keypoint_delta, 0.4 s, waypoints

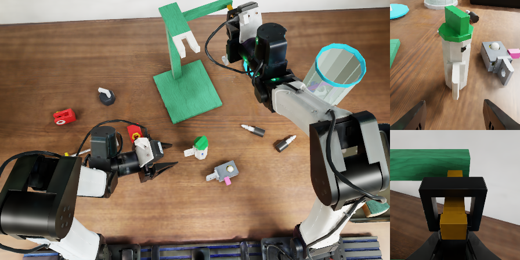R 86 674 546, -38 26 89, 92 0 39, 18. L -75 825 250, 89 34 29, 31 -1 -95, 49. Camera 890, -1 93 36, 100 1 0

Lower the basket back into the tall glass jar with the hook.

R501504498516501508483501494 L500500500501500496499500504
